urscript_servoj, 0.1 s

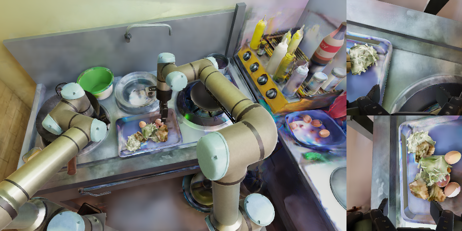R joints 107 -70 82 -86 -77 102, 473 -23 213, -32 14 -94, 95 9 -31, 68. L joints 64 -98 118 -111 -90 -45, 429 307 193, 0 0 -100, -33 94 0, 88. Camera -121 -46 1085, 56 -3 -83, -9 -100 -2
servoj([1.8665, -1.2194, 1.4275, -1.5080, -1.3449, 1.7785]) # right
rq_move(56) # right
servoj([1.1117, -1.7022, 2.0534, -1.9345, -1.5765, -0.7796]) # left
rq_move(0) # left

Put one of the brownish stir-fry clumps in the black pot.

servoj([1.9561, -1.0852, 1.3305, -1.5460, -1.3047, 1.8580]) # right
rq_move(1) # left
